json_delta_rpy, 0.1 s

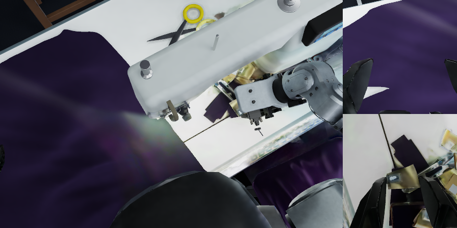R 200 -217 58, 20 45 -87, 96 -25 10, 37. L 347 293 107, 74 -28 -61, -33 -94 4, 82. Camera 108 4 723, 21 -11 -97, -47 -88 0

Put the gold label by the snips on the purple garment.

{"right": {"position": {"x": -3.6, "y": 13.2, "z": 0.1}, "rotation": {"roll": 1.1, "pitch": 0.1, "yaw": 0.3}, "grip": 0.00}}
